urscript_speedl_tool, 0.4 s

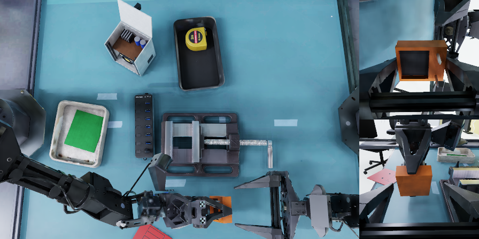R 114 702 -37, -100 2 1, 1 -1 100, 70. L 60 714 -45, 92 39 1, 39 -92 -1, 62. Camera 806, -3 98 22, 100 3 0

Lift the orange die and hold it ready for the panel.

speedl(in_tool([0.001, -0.004, 0.038, 0.01, 0.00, 0.00]), a=5) # right
rq_move(0) # right
speedl(in_tool([0.000, 0.000, 0.000, 0.00, 0.00, 0.00]), a=5) # left
rq_move(86) # left
